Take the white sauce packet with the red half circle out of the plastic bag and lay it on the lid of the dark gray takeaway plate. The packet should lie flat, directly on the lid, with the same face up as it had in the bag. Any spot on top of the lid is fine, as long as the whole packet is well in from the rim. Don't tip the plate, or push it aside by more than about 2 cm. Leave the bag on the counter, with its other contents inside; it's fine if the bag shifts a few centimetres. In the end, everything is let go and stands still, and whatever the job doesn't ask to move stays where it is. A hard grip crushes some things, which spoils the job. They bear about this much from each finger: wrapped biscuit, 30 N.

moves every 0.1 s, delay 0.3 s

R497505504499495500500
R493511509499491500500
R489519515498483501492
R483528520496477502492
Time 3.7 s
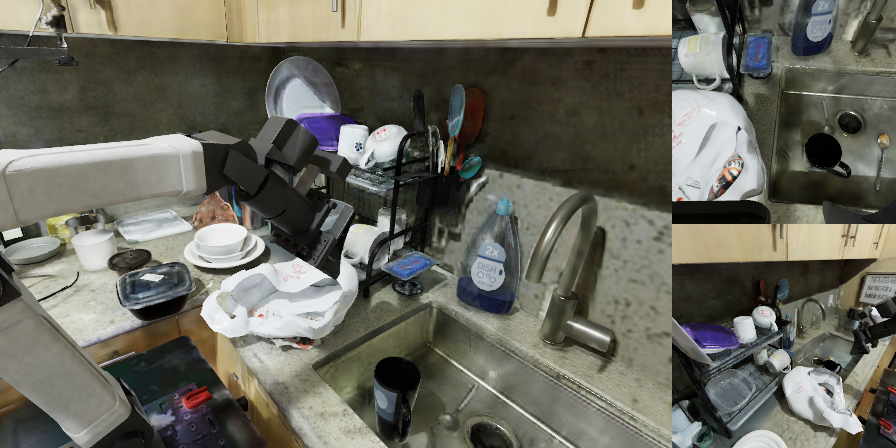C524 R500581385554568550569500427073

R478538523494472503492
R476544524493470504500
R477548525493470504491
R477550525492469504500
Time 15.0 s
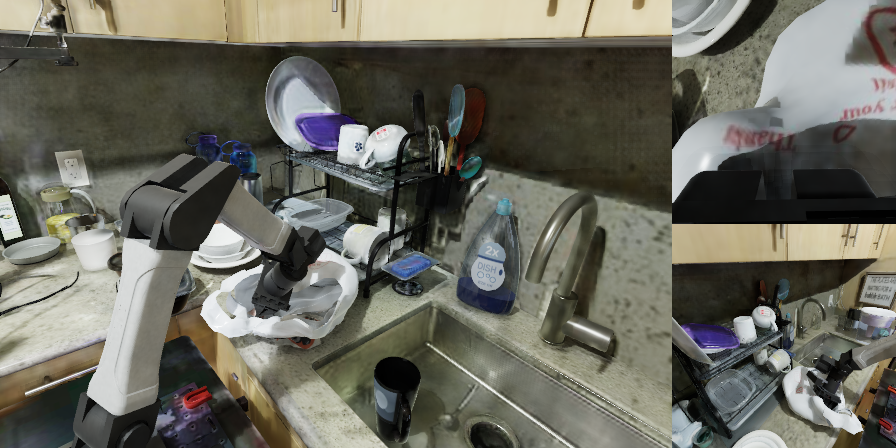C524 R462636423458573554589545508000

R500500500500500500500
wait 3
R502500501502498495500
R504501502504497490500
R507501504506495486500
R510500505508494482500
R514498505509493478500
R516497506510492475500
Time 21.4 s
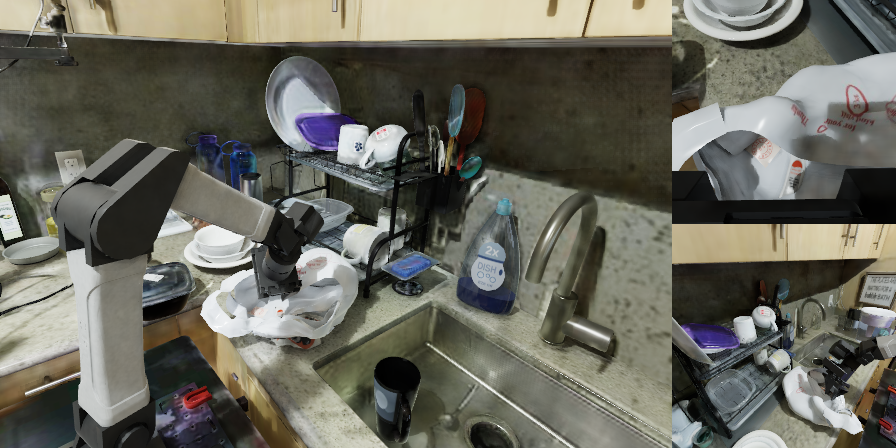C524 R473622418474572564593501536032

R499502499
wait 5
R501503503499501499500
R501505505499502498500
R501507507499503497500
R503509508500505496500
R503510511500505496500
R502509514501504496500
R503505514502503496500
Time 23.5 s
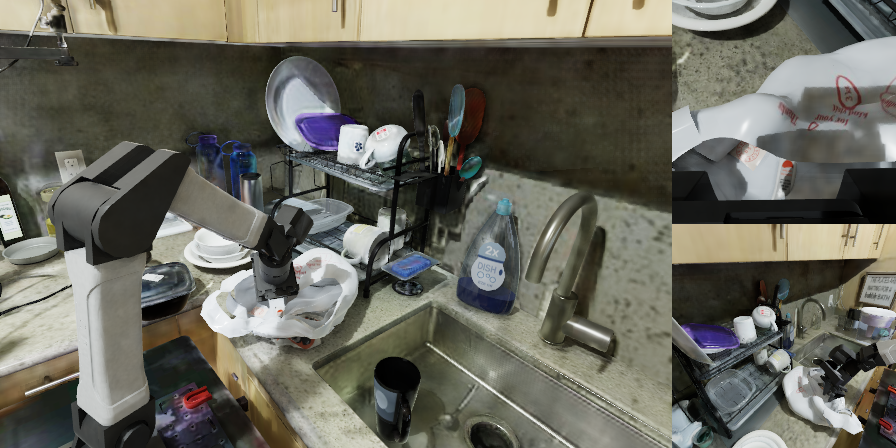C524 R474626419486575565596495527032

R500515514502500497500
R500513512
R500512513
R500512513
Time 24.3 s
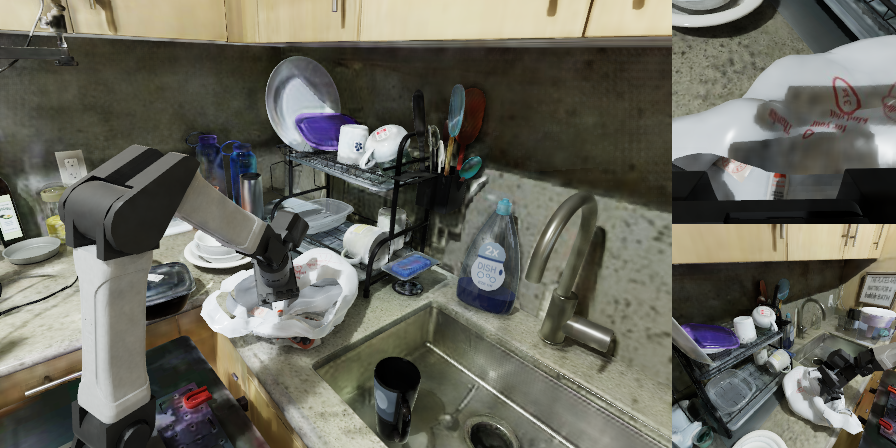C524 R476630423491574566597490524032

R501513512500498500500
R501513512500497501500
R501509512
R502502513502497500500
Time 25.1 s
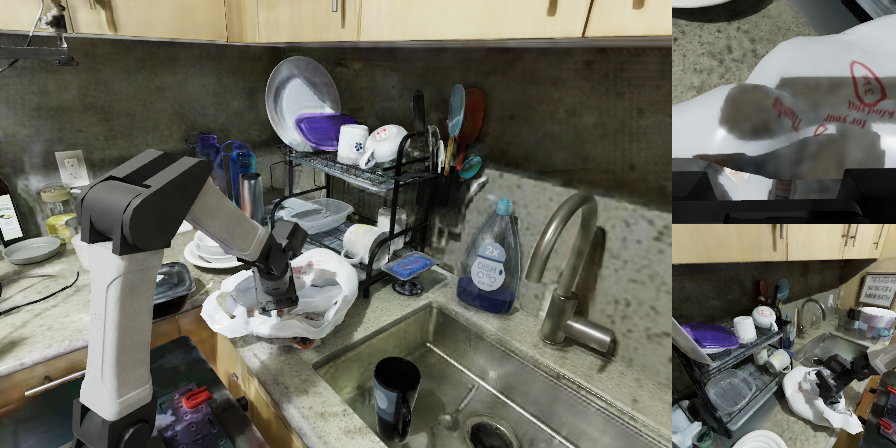C524 R475636423490576564597492524032

R499497507502498499500
R499498505
R499498504
hold
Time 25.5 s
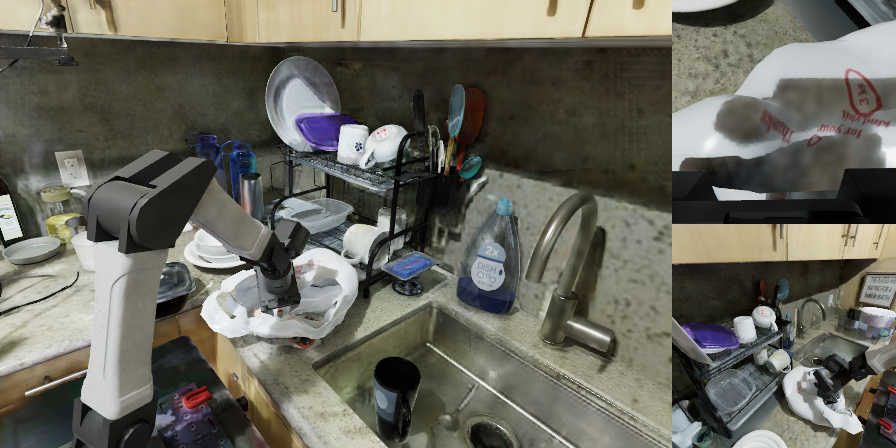C524 R476636425490575565597491525032

hold
hold
hold
hold
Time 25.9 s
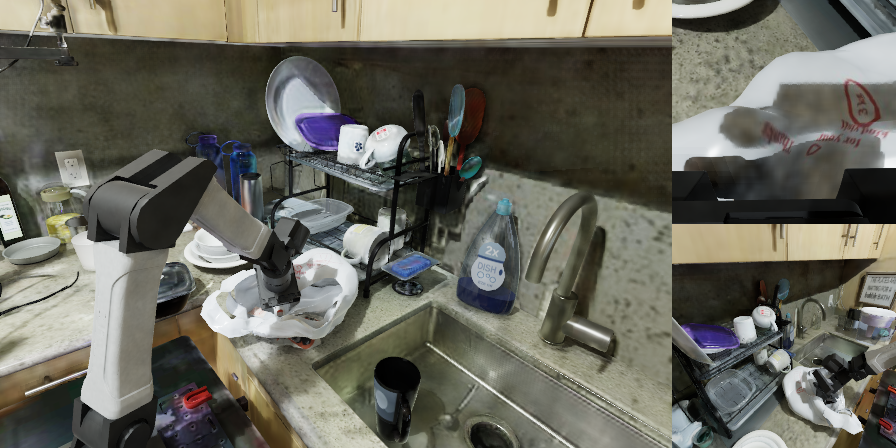C524 R475635427490575566596490526032

R500503499
R500506498499500501500
R499508498498500501500
R499508497
R499508497498500501500
R499507497498500501500
R499508497
R499508496498500502500
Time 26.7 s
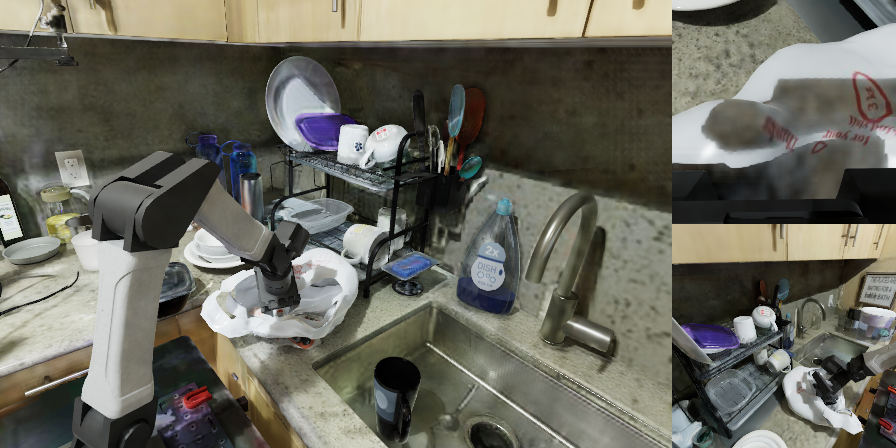C524 R475637426489576565596492526032

R499509496497500502500
R498511495496501502500
R498513493496501502500
R497516490495501502500
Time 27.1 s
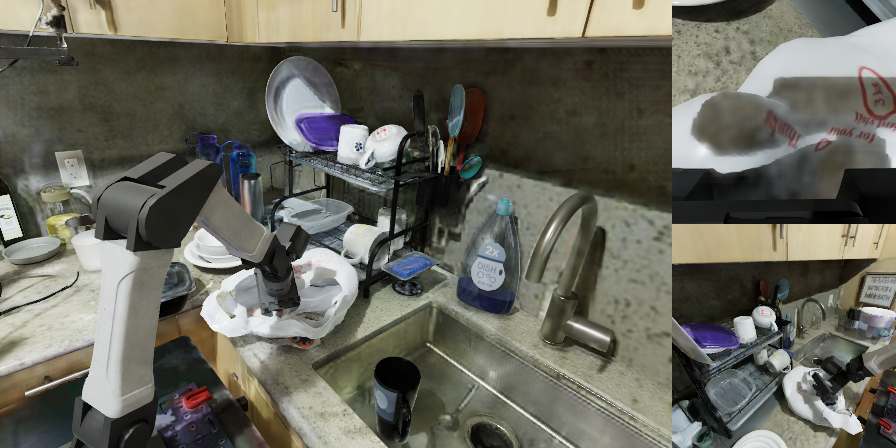C524 R475638427488576564596492527032

R497515490495501502500
R500500500500500500500
R500500500
hold
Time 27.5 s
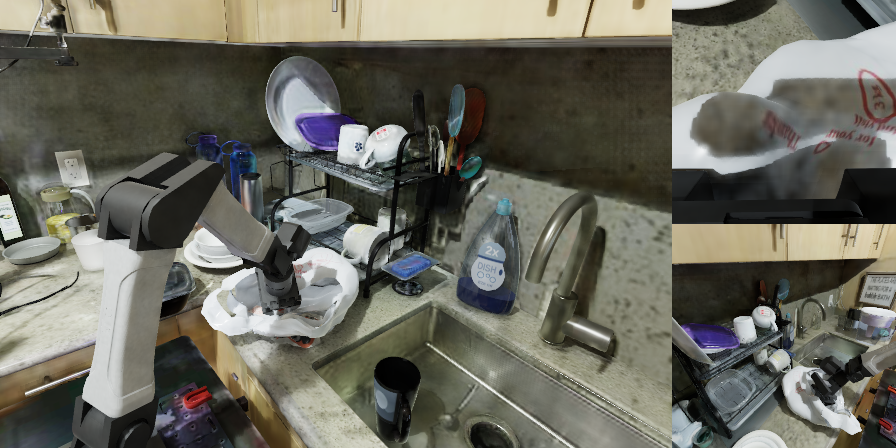C524 R475638428488575565596492527032

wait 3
R500501499500500500495
R500501499500500500495
R500501499500500500490
R500501499500500500490
R500501499500500500490
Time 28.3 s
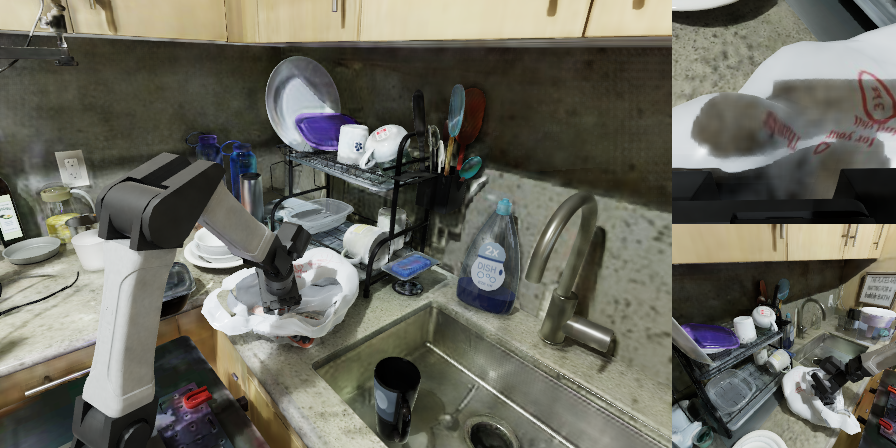C524 R476638428488575565596492527029

R500501499500500500492
R500501499499500500493
R500501499500500500495
R500501499500500500505
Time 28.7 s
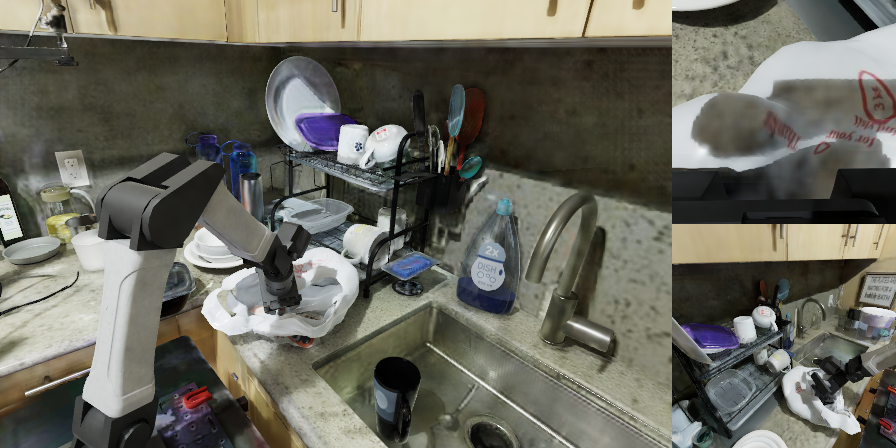C524 R476638428488575565596492527025

hold
hold
hold
hold
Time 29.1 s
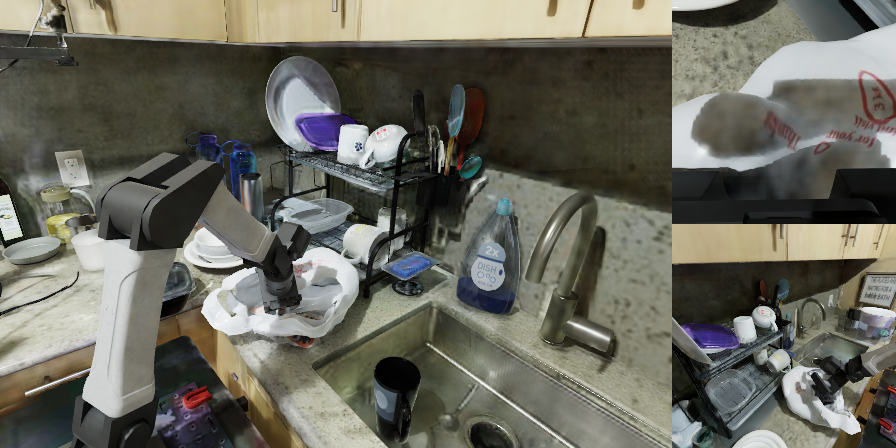C524 R476638428488575565596492527024

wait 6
R499501498
R499501498
R499501498
hold
hold
hold
R499501498
R499501498
hold
R499501498
hold
hold
R499501498
hold
hold
R496497499501502504500
R494494500503504507500
R491491500505506510500
R489488500506507512500
R488484500506509511500
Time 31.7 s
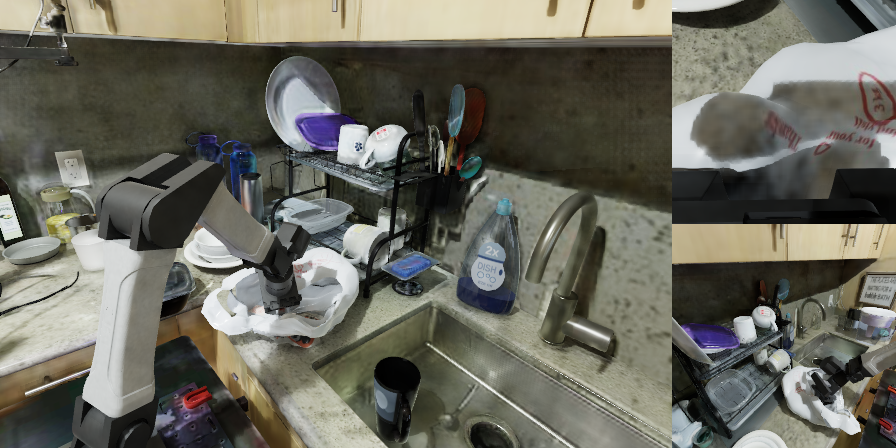C524 R476638428488574566596491527024

R490479502506512509500
R492475503507514506500
R495471506508516503500
R497467508507514500500
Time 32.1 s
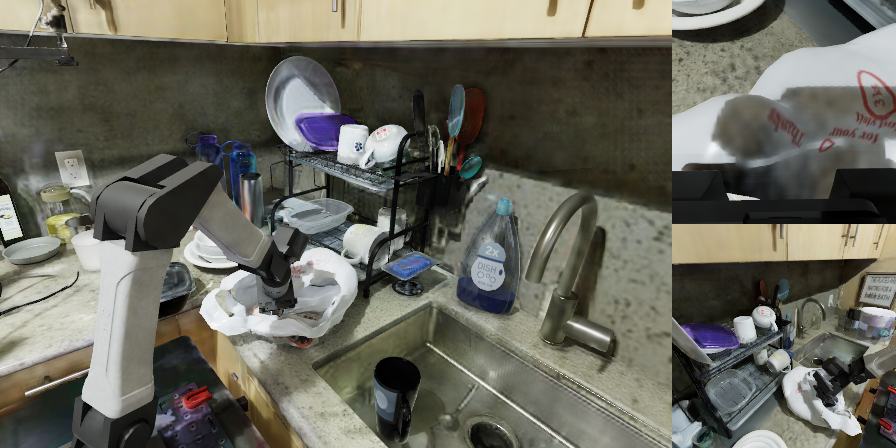C524 R472638428485571569597498522024

R499464511506512498500
R502462512504508497500
R503463508501506497500
R502465503496501497500
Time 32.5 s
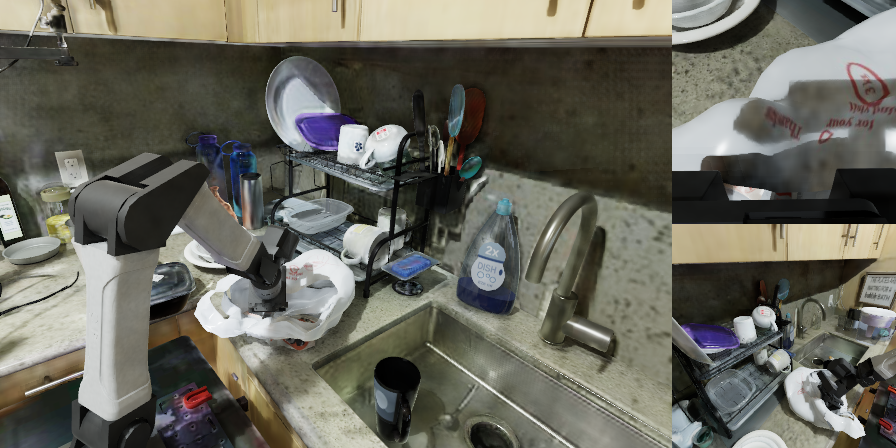C524 R468636425489570571599504511024

R501463502493496496500
R500461498491490495500
R498463493490486494500
R497465485489483493500
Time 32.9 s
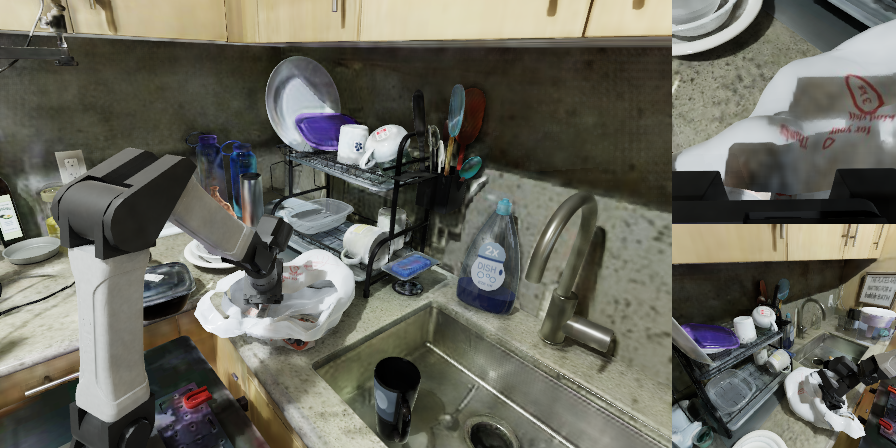C524 R467631425490573568599505509024

R496468479488480494500
R499464476493483496500
R504459477499486497500
R505448483509491500500
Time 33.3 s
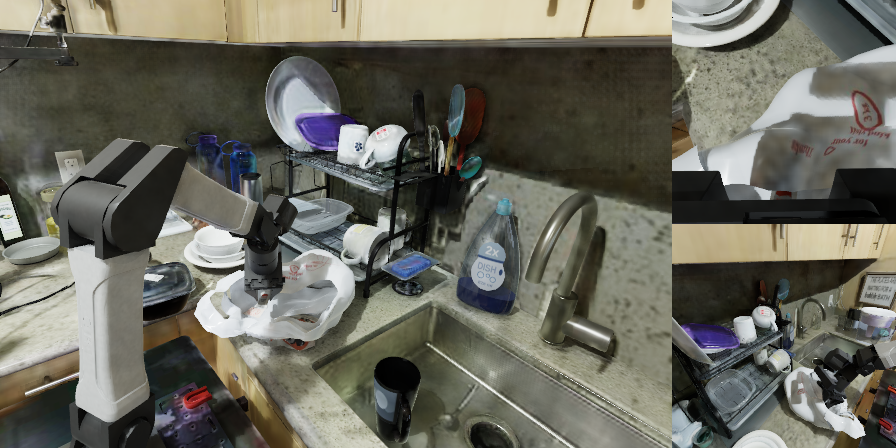C524 R467625423486579559598504518024

R507435491518495502500
R506442501518497501500
R502457506514497500500
R499474507508497499500
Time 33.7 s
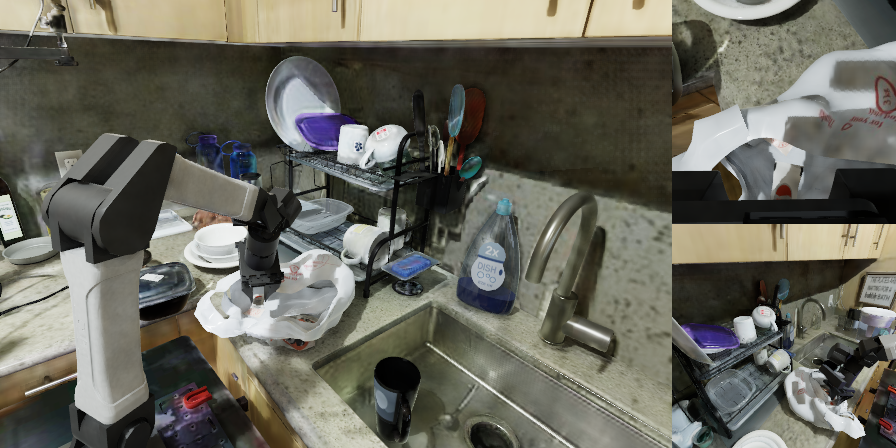C524 R466618414477583551594506532024

R501481507505498499500
R502482507505499498500
R503481507505499498500
R504482507505499498500
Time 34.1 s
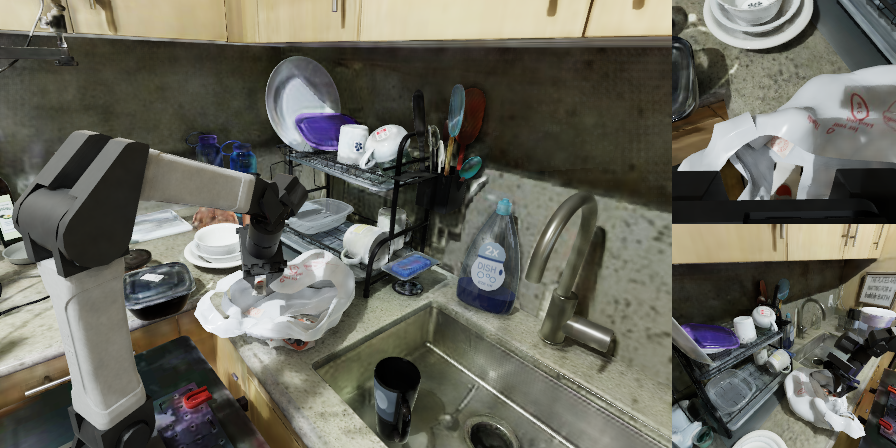C524 R467610414475577558594505533024

R504485506505500498500
R502490503503500498500
R500495501
R500498500
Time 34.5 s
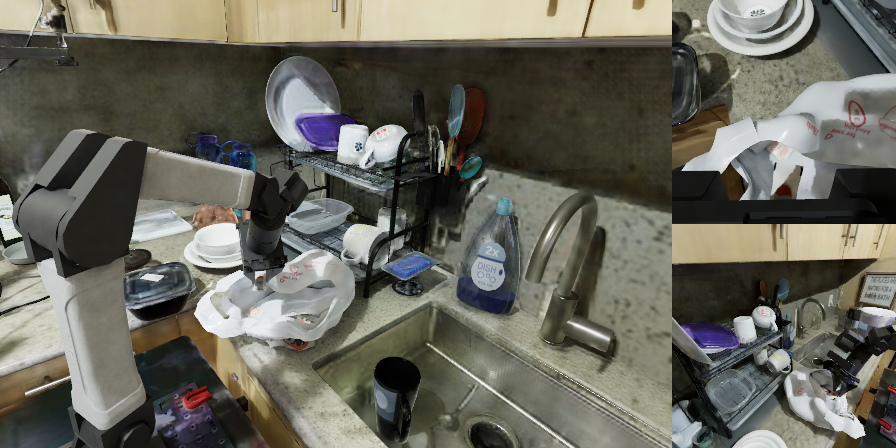C524 R467607415475576560594504535024

R501499500
hold
hold
hold
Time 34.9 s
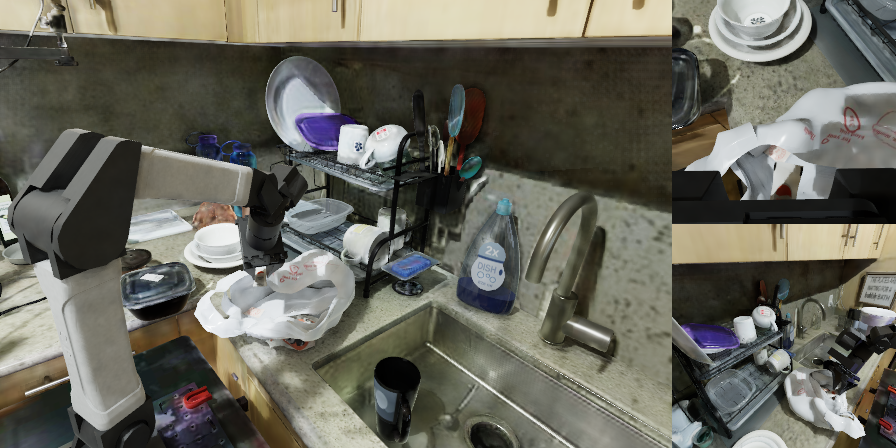C524 R467605415475575561594502535024

R489501504
R476501508
R464501511
R458504513
R459509511499505501500
R462512511498507501500
R463512511498508501500
R464510513498507500500
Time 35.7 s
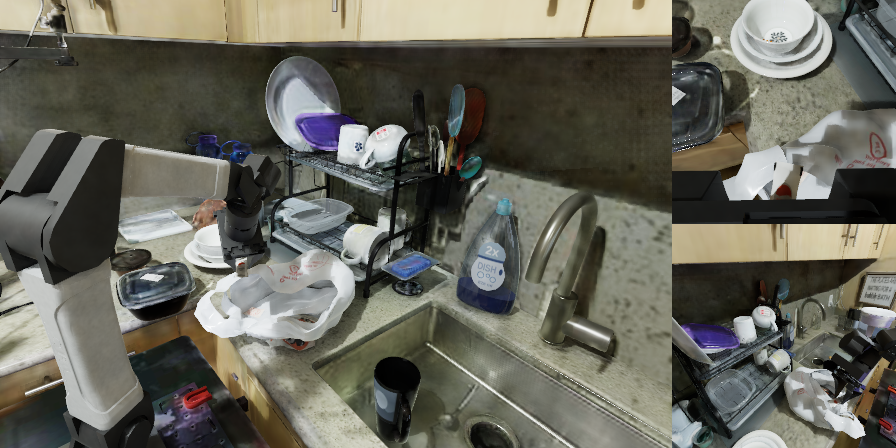C524 R455603419473574562592500539024

R463508513499507500500
R463509513499507500500
R464509514499508500500
R464511515499508500500
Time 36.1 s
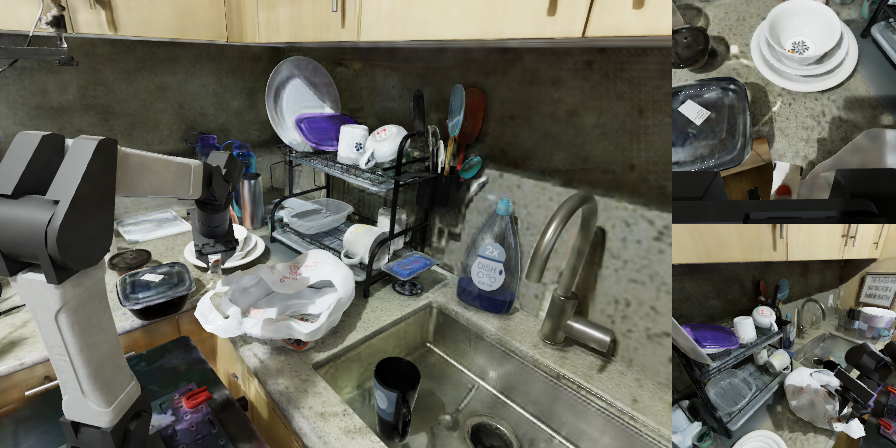C524 R443604422473575561592501539024

R463512516498508500500
R464514518498508500500
R464519521498507500500
R465523522498507500500
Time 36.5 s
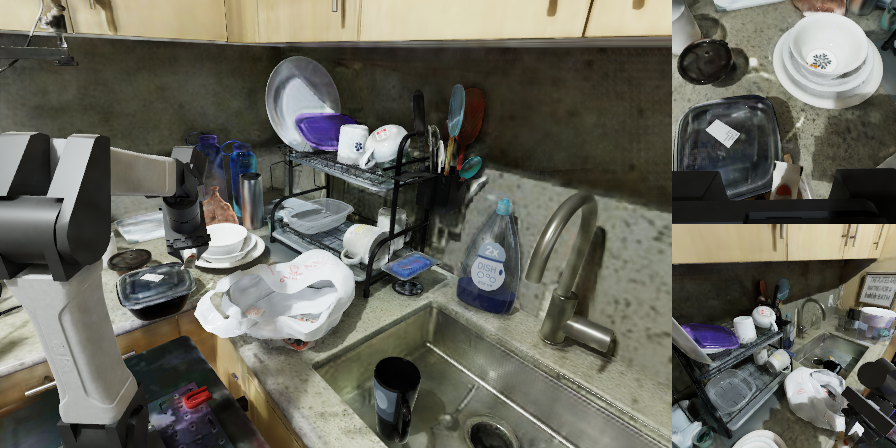C524 R427603425474574562592501538024

R475521519499507500500
R479525518499507500500
R482526517500506500500
R483526516500505500500
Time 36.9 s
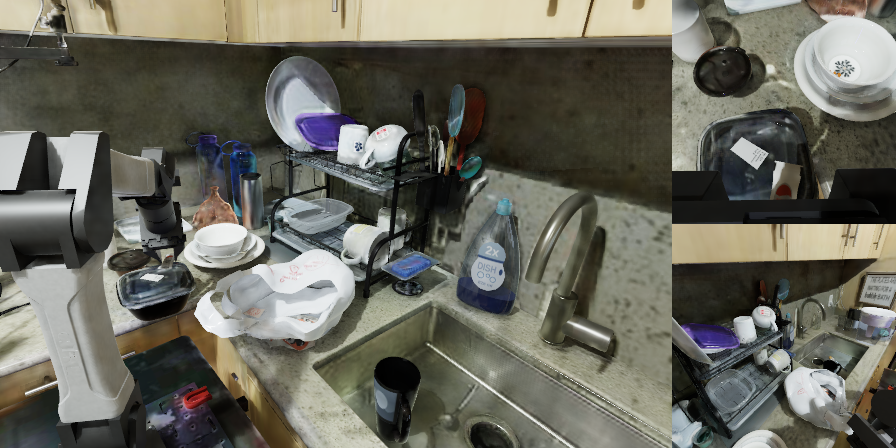C524 R415605428475575561593501538024

R484527514500504500500
R487527511499504500500
R489527510499504500500
R490528508498504499500
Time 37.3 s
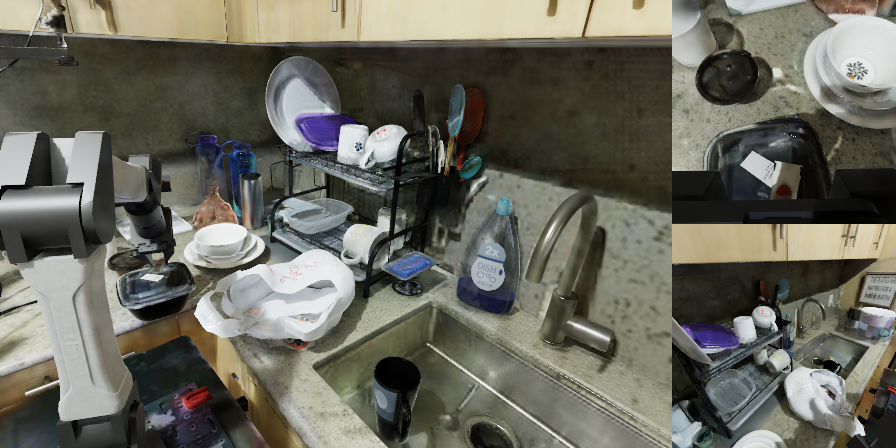C524 R409609431476575562593501536024

R491528506497503499500
R493527504497503499500
R496527503497503499500
R498528502497503499500
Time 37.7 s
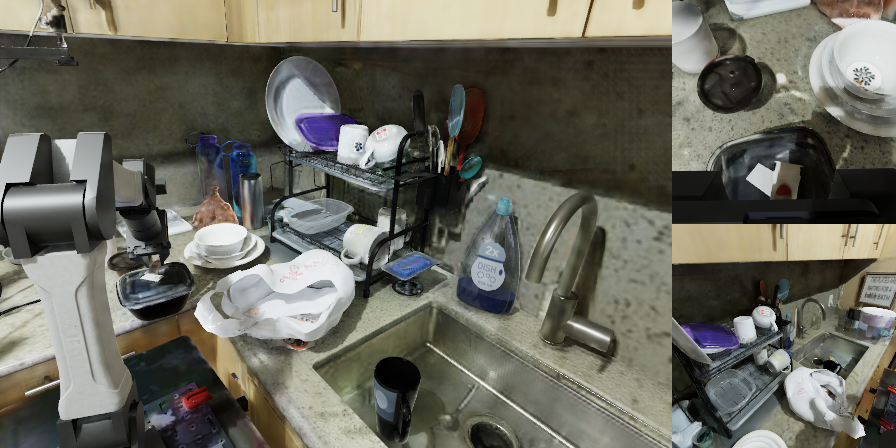C524 R405612433476574563594501535024

R498530501497503499500
R498531499496503499500
R499531497495502499500
R499530496495502499500
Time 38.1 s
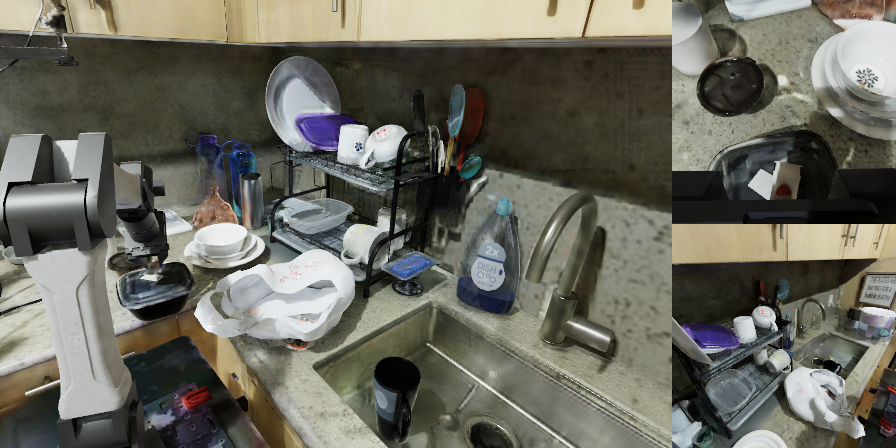C524 R404613434476573564594500534024

R500529496495502499500
R500529495495502499500
R500529495494502499500
R500525495494502498500
